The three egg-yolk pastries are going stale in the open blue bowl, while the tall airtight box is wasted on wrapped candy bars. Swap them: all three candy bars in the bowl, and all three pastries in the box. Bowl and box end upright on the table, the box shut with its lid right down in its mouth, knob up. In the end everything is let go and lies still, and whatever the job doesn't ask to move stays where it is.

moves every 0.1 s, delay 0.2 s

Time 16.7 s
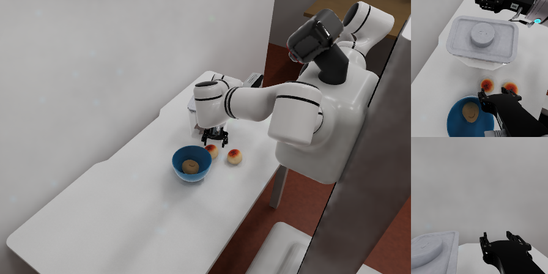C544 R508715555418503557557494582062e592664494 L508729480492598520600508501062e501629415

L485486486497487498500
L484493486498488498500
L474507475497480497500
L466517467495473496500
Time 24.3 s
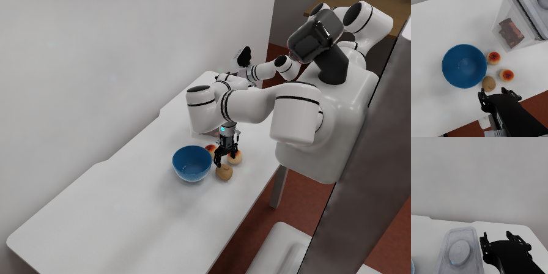C544 R508706539433562540544490589062e597624530 L517728455501600500578499562062e495628407

R494483479487496476500 L456474464499496501500
R491483485491498485500 L471487477500497501500
R491484484491499486500e472461481 L470491474500496501500e487497468
R493488486492499489500 L481493484e493501478
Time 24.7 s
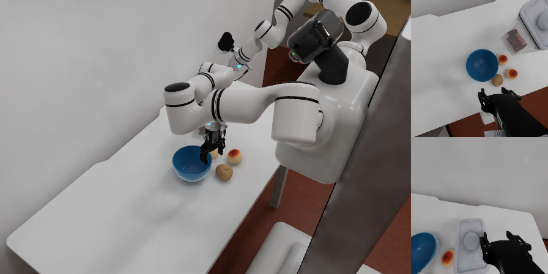C544 R508702531455586525536492593062e582599529 L503717444500600500575500566062e485621396

R491489480490500486500 L468497472499496501500
R495494483493499489500 L482498484
R493494472489499486500 L469498473499496501500
R499499473490497482500 L464500466500497500500
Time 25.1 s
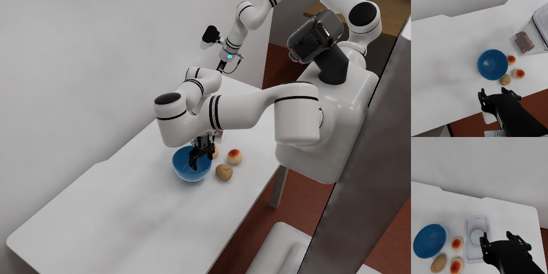C544 R505698525471595515533496594062e573592522 L495715435500600500573500568062e482619384

R494499467490500484500 L452503454499495500500
R499504476494499489500 L454505454500495500500
R498503484497499495500 L454506454500494501500
R500502494 L462505460500495500500e505502466
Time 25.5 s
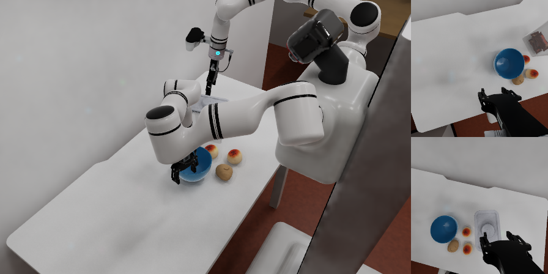C544 R505698516492600503529499596062e564597516 L480716421501600500572499569062e481617370

R499500497 L469503466500496500500e505503474
L481502476499497500500
L487501484
L494499495
